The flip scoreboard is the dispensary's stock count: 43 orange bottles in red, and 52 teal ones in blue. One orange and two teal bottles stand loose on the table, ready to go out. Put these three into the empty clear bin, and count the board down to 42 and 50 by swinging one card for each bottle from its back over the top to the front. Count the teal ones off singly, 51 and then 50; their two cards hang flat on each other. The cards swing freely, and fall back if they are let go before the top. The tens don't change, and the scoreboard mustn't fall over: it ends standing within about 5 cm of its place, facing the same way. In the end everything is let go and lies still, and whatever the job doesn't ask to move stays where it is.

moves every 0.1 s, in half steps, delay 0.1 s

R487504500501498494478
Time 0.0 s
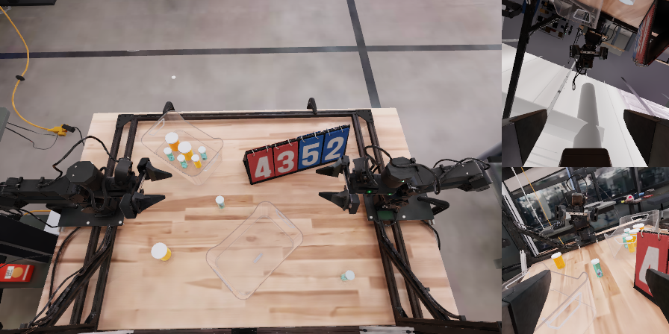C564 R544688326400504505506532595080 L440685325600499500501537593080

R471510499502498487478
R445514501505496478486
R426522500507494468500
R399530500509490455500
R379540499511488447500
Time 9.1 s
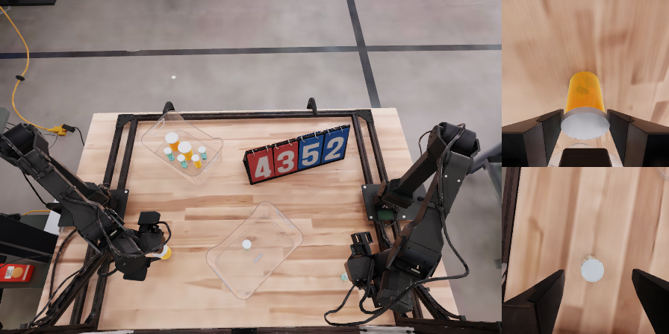C564 R566711269472596495484500599056 L429723288535594498510498599045

R502552496 L503414499489502486490
R502556496 L501390498486502479490
R501546498 L528380498487504478490
R500536500 L554382500487504478490
R499518502500498500460 L596420501493506483490
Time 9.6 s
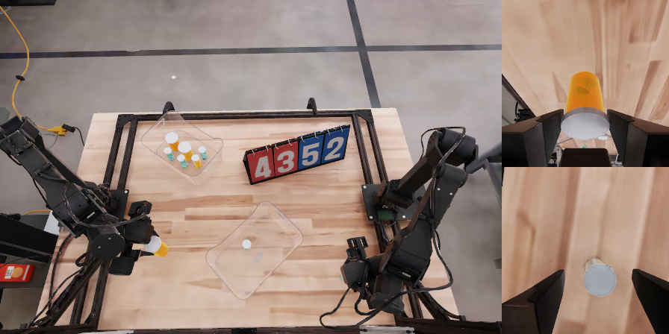C564 R567723268472596495484500599056 L433700288548587489512507599045

R501508503502498501460 L623458502498506490490
R500500500500500500460 L636488502504506496490
R500502500500500500474 L638496503505506498490
R500502500500500500475 L638500503505506498490
R501502503500500500475 L639500501504508497490
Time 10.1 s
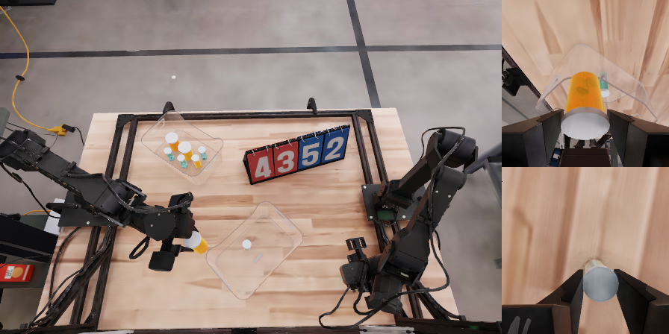C564 R567724268471596495483500599025 L464692288553584487517505598045

L639500501504506496490
L640500502506506496490
L636514502506506501490
L633528503506506505490
L596572501508506515490
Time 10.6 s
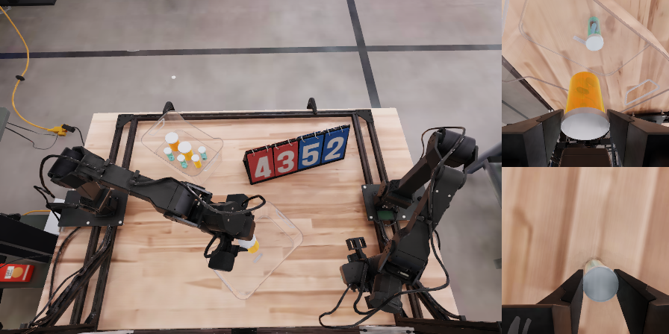C564 R567724268471596495483501599025 L499694288553584487522501598045

L560608501511506523490
L524618501509504527490
L506604501508502524490
L500570500504502518490
L498548499503502513490
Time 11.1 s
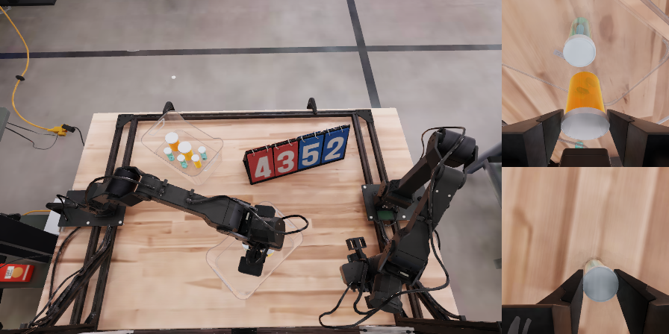C564 R567724268471596494483501599025 L509718289535593492525499597045

L500520500502500505516
L500506500500500500516
L500500500500500500514
hold
hold
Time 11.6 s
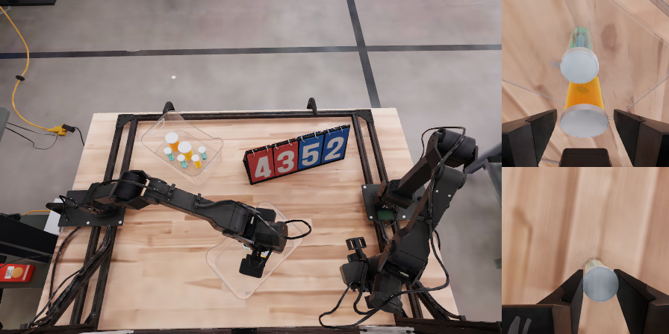C564 R567724268471596494483501599025 L509722289532595493526499597059

hold
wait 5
L502476501499498497500
L500452500
R501474498500498500490 L500414500500496496500
R501450498500496500490 L500390500501494494500
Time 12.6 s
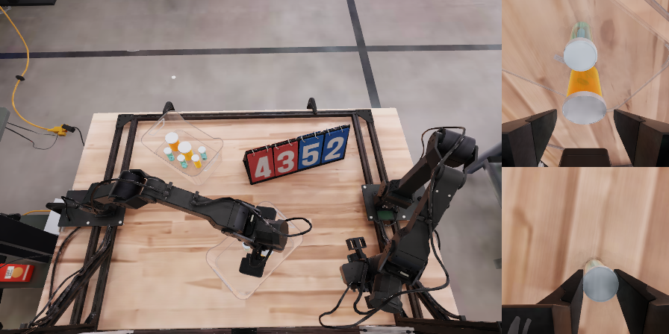C564 R567724268471596494483501599025 L509716289533594493525499597059

R495414497500492500490 L498378521500490491520
R492392498500488500490 L496374543500486487520
R453396501499478502490 L492412586500480482512
R413416508500470500490 L488446617501478480500
R379452508498468499490 L487480637501476480500
